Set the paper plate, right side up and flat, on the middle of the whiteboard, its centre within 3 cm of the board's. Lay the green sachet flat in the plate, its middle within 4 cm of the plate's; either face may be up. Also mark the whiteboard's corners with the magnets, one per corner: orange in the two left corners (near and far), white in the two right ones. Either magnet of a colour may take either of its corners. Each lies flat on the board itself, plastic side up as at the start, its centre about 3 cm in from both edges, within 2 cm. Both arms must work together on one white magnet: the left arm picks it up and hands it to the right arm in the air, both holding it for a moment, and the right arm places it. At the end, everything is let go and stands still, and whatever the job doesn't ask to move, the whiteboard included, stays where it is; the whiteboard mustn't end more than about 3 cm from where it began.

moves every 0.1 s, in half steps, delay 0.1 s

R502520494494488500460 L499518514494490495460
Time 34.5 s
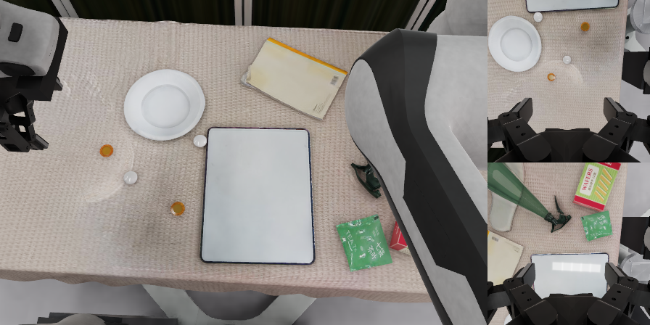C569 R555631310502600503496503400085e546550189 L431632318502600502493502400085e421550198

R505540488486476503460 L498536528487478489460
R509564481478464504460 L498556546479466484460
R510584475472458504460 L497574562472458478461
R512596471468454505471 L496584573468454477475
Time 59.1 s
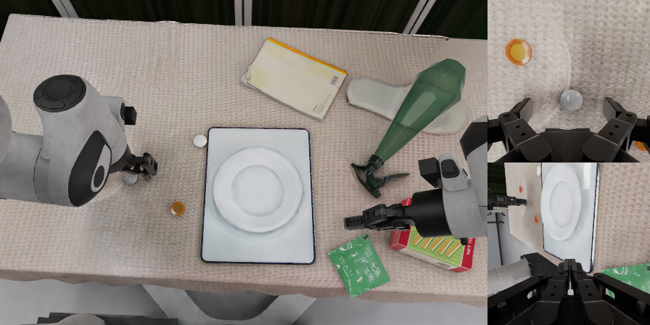C569 R545681292420560501560580502001e558542236 L440704321500600499600500496084e430546263

R418514531493490511499 L506504502
R418518527493490511499 L502504500
R418520525493490509499
R418522525495490508499
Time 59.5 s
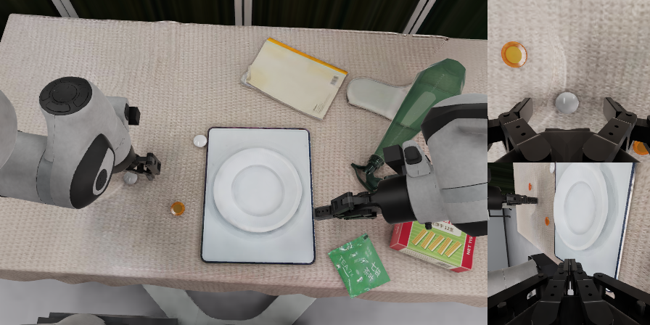C569 R533681295418557498557582504001e556543240 L441705321500600500600500497084e430547264

R420524525495490506499
R448522522496492504499
R454524522496492504499
R460522523498494504499
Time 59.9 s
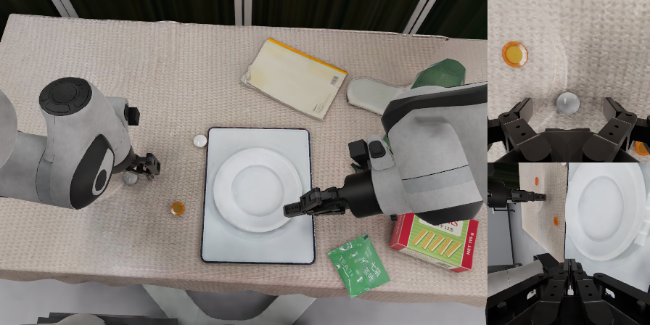C569 R520682296416554493554584505001e554543244 L440705321500600500600500497084e430547264

R468522523498496504499
R470524521498494504499
R474526520498494504499
R478528520500494504499
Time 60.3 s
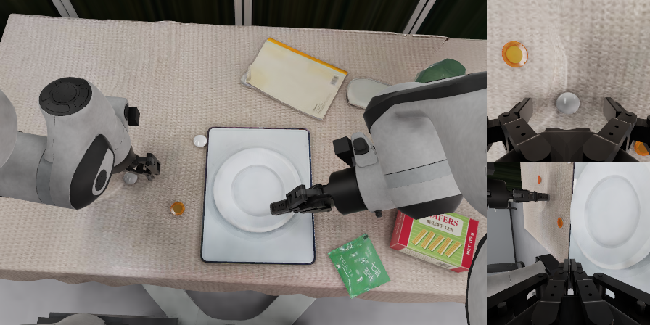C569 R515682298416553492553585505001e552544247 L440705321500600500600500497084e430547264

R481532518500494504499
R485534517
R487534517
R493530517
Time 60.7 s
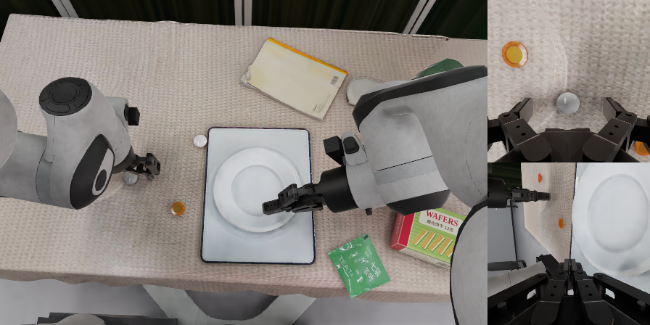C569 R511684298415553490552585505001e551545251 L440705321500600500600500497084e430547264

R495532516
R497534516
R497530514
R499526514
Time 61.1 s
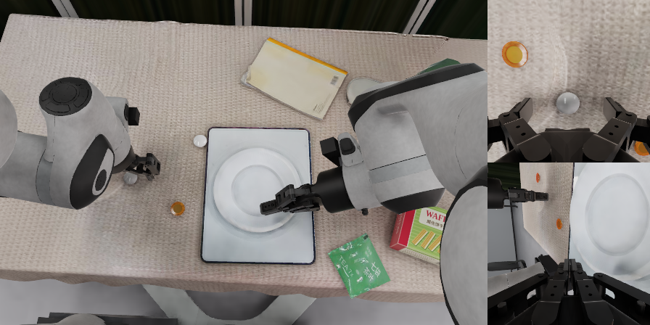C569 R511686298415552490552585505001e551546253 L440705321500600500600500497084e430547264

R499522514
R499520514
R499518514
R499518514
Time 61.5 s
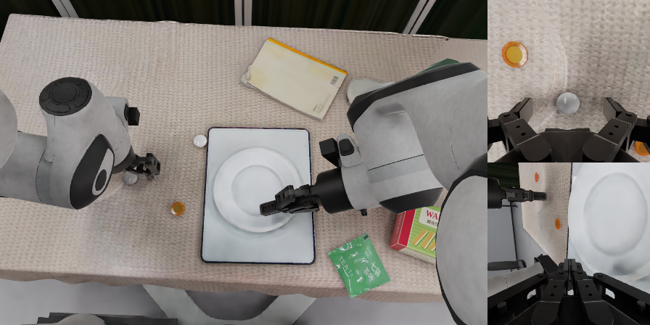C569 R511687299415552490552585505001e551547255 L440705321500600500600500497084e430547264

R499518512
R499514508
R498510502
hold
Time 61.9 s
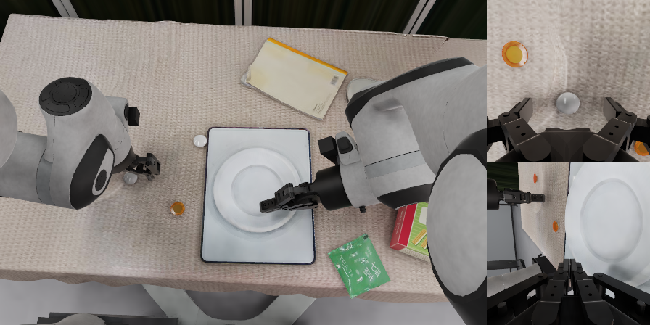C569 R511690300415552489552585506001e551548258 L440705321500600500600500497084e430547264

R498496498
R500490498
R500488500
R500488500
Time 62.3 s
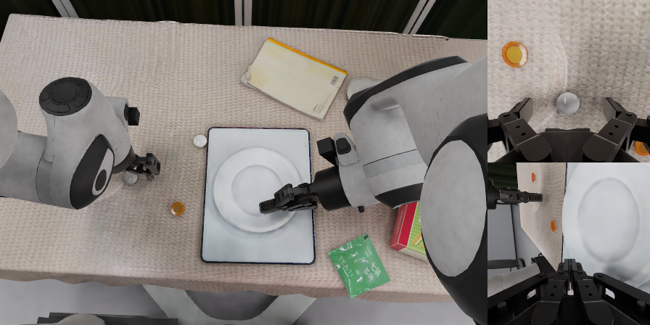C569 R511691300415552489552585506001e551549260 L440705321500600500600500497084e430547264

R500490500
R502490500
R502492500
R502492498
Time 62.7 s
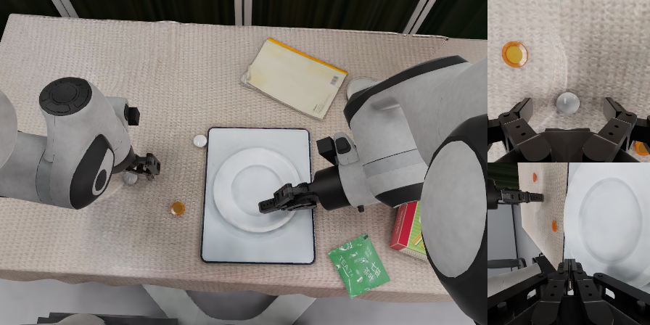C569 R510690300415552489551586506001e551549260 L440705321500600500600500497084e430547264

R502494498
R502496496
R502498494
R501500492
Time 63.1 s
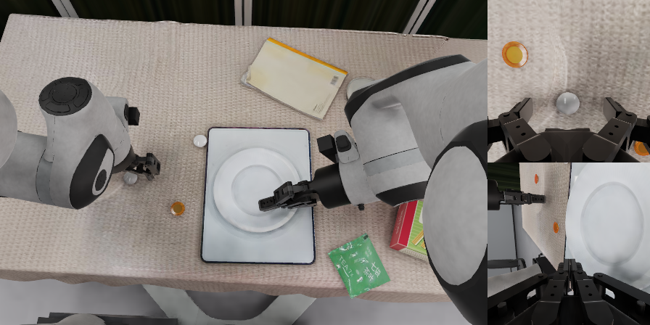C569 R510689301415552490551586507001e551548259 L440705321500600500600500497084e430547264

R501500492
R504500494
hold
hold
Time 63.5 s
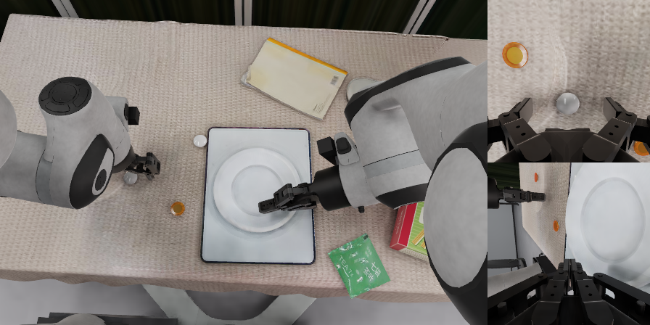C569 R510689300415551489551586507001e551548259 L440704321500600501600500497084e430547264

hold
hold
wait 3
R517502493493500485521
R537500487488500471521
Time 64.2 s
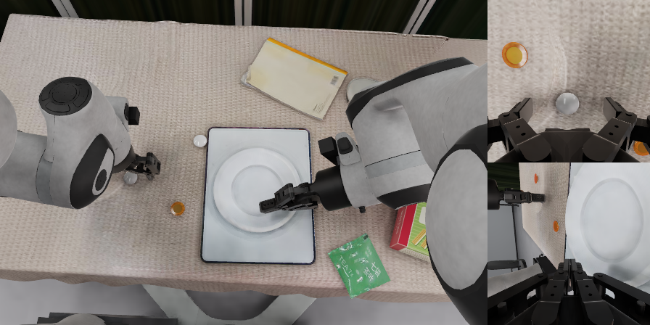C569 R511689300415552490552585505003e551547257 L441704321500600501600500497084e430547264

R555500482484500457519
R561494479484502449506
R562490475486502447500
R560490473486500445500
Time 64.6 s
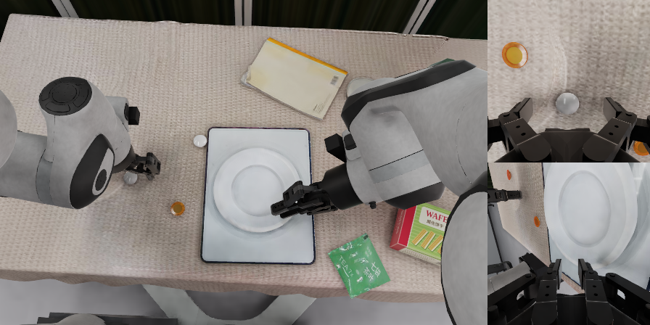C569 R519690298426566485567574497022e551545250 L440704321500600501600500497084e430547264

R558492471486500445500
R558496473484500445500
R558498475484500447500
R558500477484500447500
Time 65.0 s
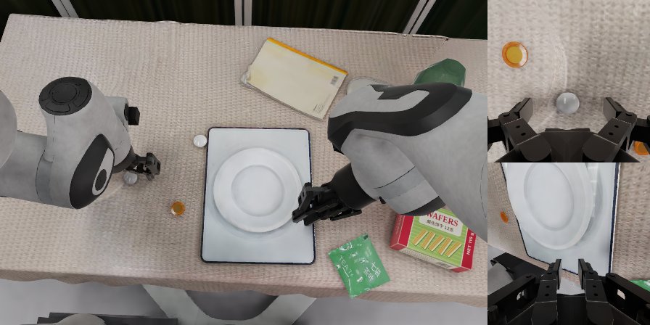C569 R529688294447581478584552489022e550542238 L440705321500600500600500497084e430547264

R561502479486500447500
R563502479486500447500
R564502479486500447500
R565500481486498447500
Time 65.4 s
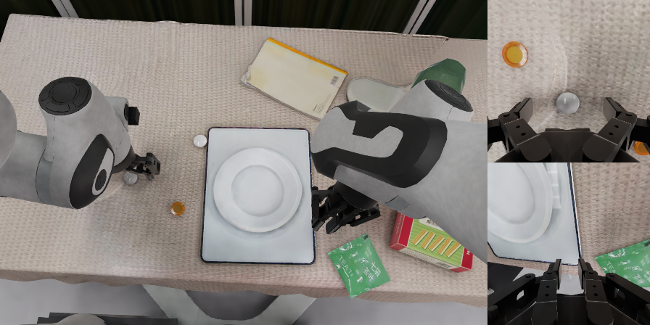C569 R540688289473591468596522483022e549541232 L440705321500600500600500497084e430547264

R561502479484498447500
R556504477482500449500
R552510478480500449500
R549514480480500449500
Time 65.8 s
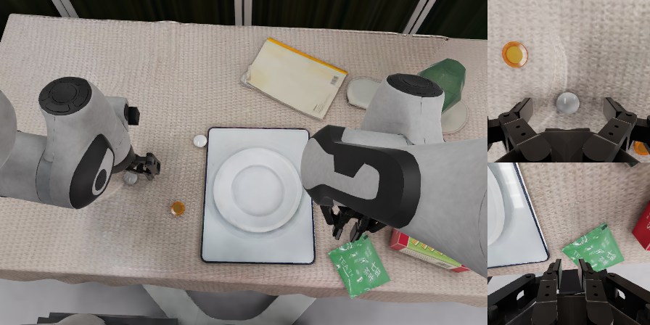C569 R549688286495592461598497481022e548541231 L440705321500600500600500497084e430547264

R545524482480498455500
R539536485481498461500
R531544487481498469500
R525548490482498475500
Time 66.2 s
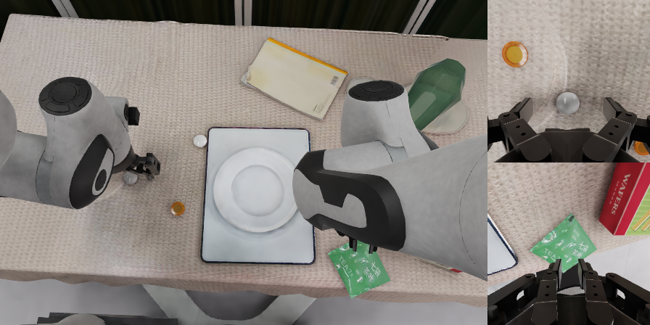C569 R557690280518587454593470481022e547542235 L440705321500600500600500497084e430547264

R516548497484498481500
R510544501487496485500
R505540508489496489500
R501536510491496491500
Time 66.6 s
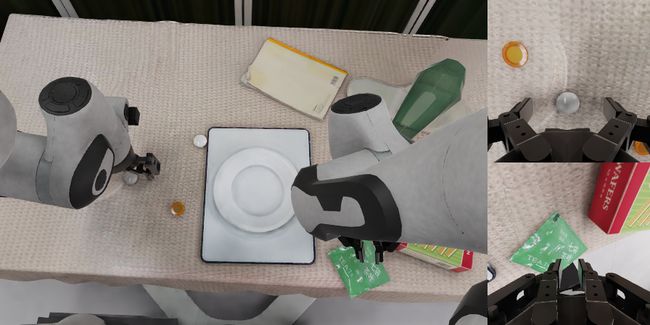C569 R560695277525582449590461481022e548543243 L440705321500600500600500497084e430547264

R497536514494496495500
R495538516496494496500
R493538519498494498500
R492538521
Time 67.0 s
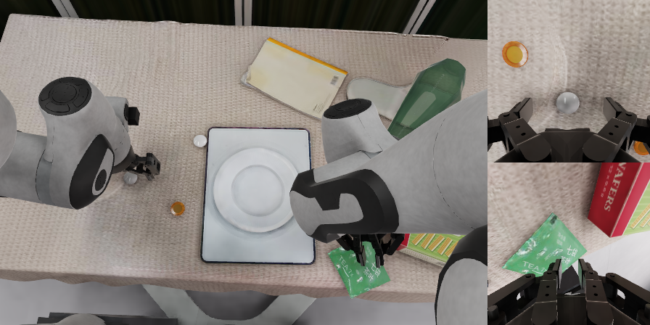C569 R561697276528580447589457482022e549544248 L440704321500600500600500497084e430547264

R492534521
R492530521
R491526511
R490522503
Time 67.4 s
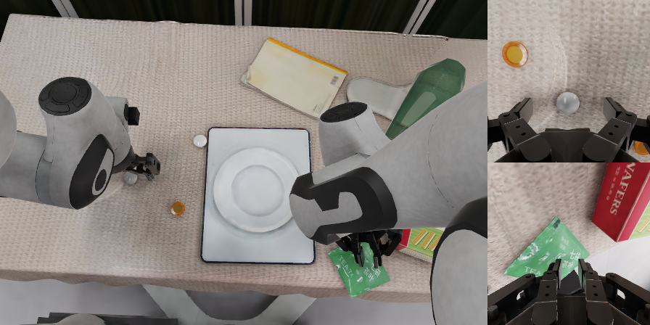C569 R561700276528580447588457482022e549545251 L440704321500600500600500497084e430547264

R490520495
R489520489
R489520485
R488520481498494502500
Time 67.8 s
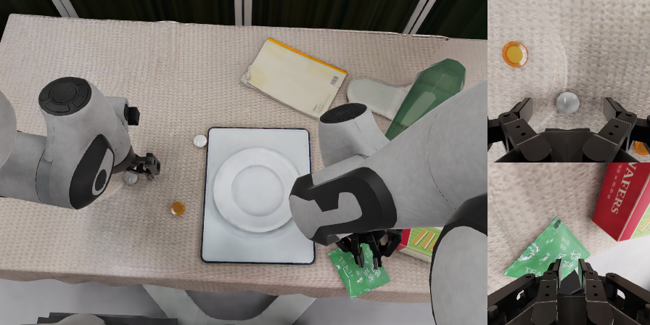C569 R561700275528580447588457482022e549545251 L440704321500600500600500497084e430547264

R486520479500494502500
R486518475500494502500
R488518479500494502500
R489516483500494502500
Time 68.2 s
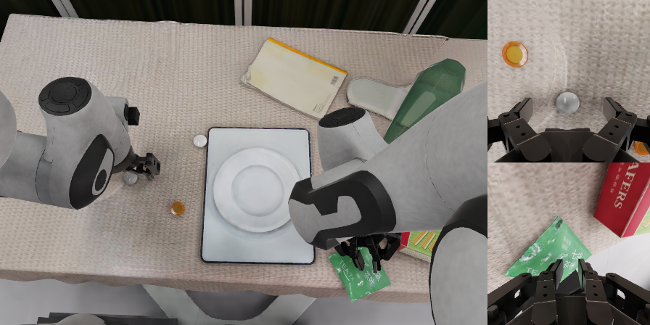C569 R560701273528579446588457482022e549545251 L440704321500600500600500497084e430547264

R489514491500494502500
R490512497502494502500
R490512501502494502500
R490512501502494502500
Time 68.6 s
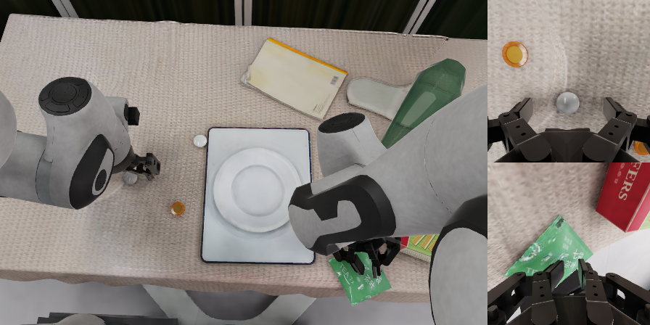C569 R560701271528579446588457483022e549545251 L440704321500600500600500497084e430547264

R490510501
R492510503
R494508502
R498506504
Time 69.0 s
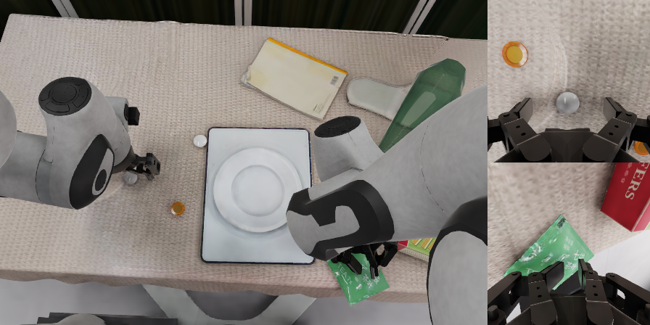C569 R559702271529580447589457485022e549545251 L440704321500600500600500497084e430547264

R500504504
R500504504
R500504504
R500502504
R500502504
R500502504
R500502504
R500502504
R500500504
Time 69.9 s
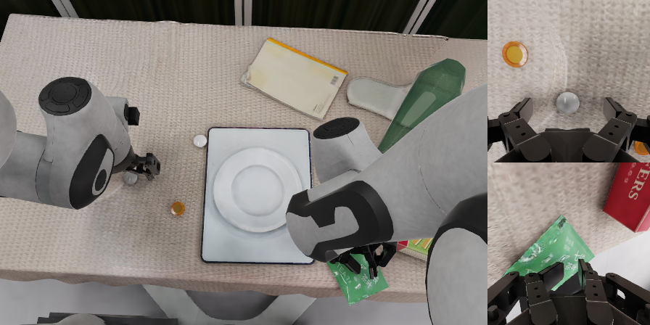C569 R559702271529580447589457485022e549545252 L440704321500600500600500497084e430547264

R500500504
R502498504
hold
hold
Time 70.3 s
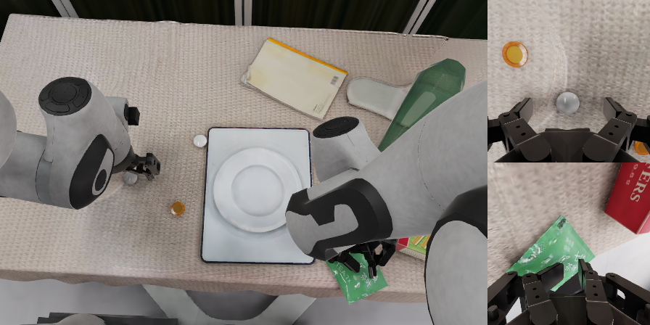C569 R559703271529580447589458485022e549546252 L440704321500600500600500497084e430547264

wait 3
R501498492
R501498488
R501498482
R502498476
R502498476
R502496476
R500484476499502516500
R500472478501504532500
R502460480502506548500
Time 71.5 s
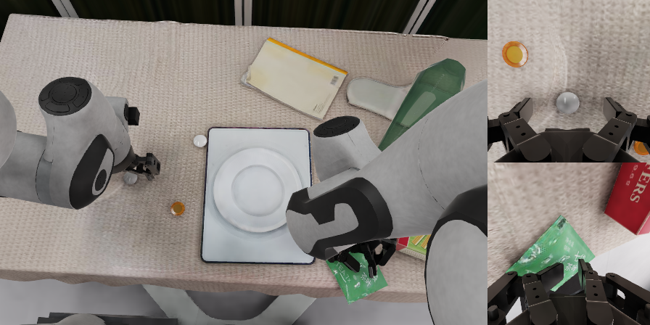C569 R559702271527580447590459485022e549545251 L440704321500600500600500497084e430547264

R507450483505506556500
R511446485507504558500
R511446485507504558500
R507450481509504557515
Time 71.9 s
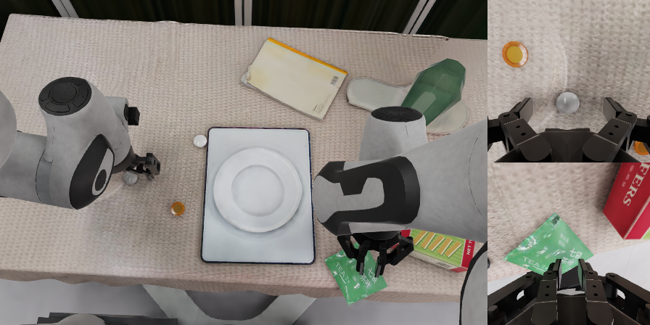C569 R561698272504584446597484481022e551544245 L440704321500600500600500497084e430547264

R504458480511502557515
R504464476516502555513
R504468476522502554500
R504470472526504554500
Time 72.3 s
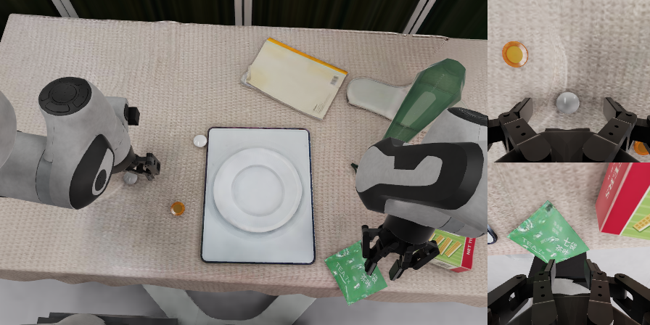C569 R565694270480584450597510479037e554542238 L440704321500600500600500497084e430547264

R503472468530504554500
R501476466533504556500
R497478468533504556500
R494482470533504556500
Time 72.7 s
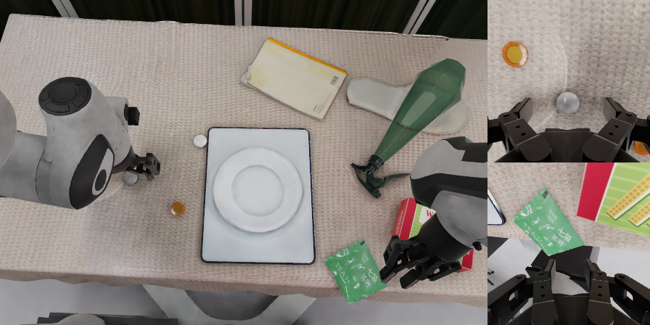C569 R570692265456581462590539479037e558542235 L440704321500600500600500497084e430547264

R492486475532504554500
R492492479532506554500
R495498482532508552500
R497504484532516548500
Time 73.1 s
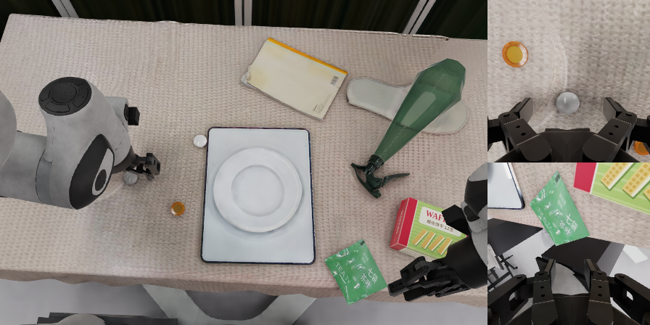C569 R571691260438574474578560483037e562543234 L440704321500600500600500497084e430547264

R499508486530524544500
R497512486529530540500
R493514489531534538500
R491518491533536537500
